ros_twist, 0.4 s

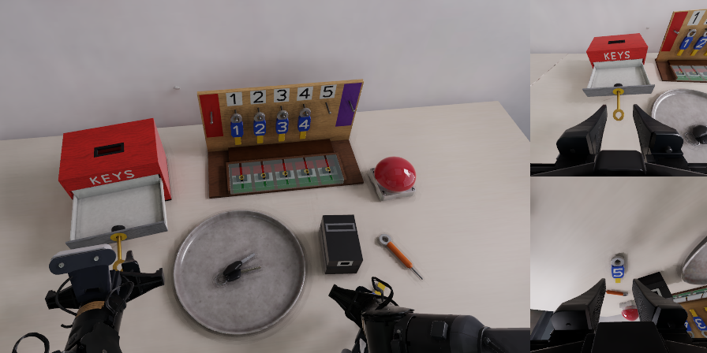R 193 -188 58, 40 -25 -88, 61 79 5, 44. L 305 246 123, 85 13 -52, 12 -99 -5, 44. Camera 14 24 698, 61 -7 -79, -12 -99 0

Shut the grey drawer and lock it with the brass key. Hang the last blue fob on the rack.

right_twist: {linear: {x: 0.001, y: 0.000, z: 0.000}, angular: {x: 0.00, y: 0.01, z: 0.00}}
right_gripper: {position: 0.044}
left_twist: {linear: {x: 0.000, y: -0.001, z: 0.000}, angular: {x: 0.00, y: 0.00, z: 0.00}}
left_gripper: {position: 0.044}
